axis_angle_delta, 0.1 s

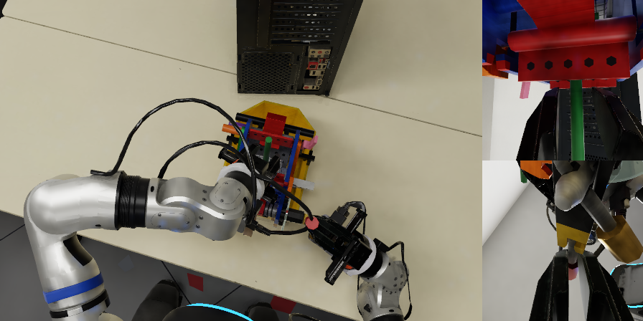R 252 -82 235, 12 79 60, -91 33 -26, 7. L 334 12 231, 76 -16 -63, 20 98 0, 26. Camera 81 -28 942, 31 10 -95, 30 -96 0

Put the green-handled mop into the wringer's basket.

right position: 0.0 0.0 0.0; rotation: 0.83 -0.29 -0.48 0.1; gripper: 0.0
left position: -1.1 0.2 0.9; rotation: 0.92 0.20 -0.34 0.1; gripper: 2.6
